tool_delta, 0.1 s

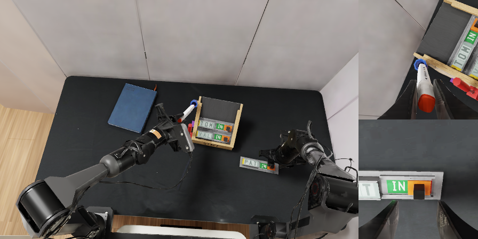R 378 953 248, -2 100 -9, 98 0 -20, 39. L 13 774 356, 57 47 67, 37 59 -72, 17. Camera 1012, 1 91 41, 100 -1 0

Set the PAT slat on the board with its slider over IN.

R500500500500500500499 L504496499501501500483
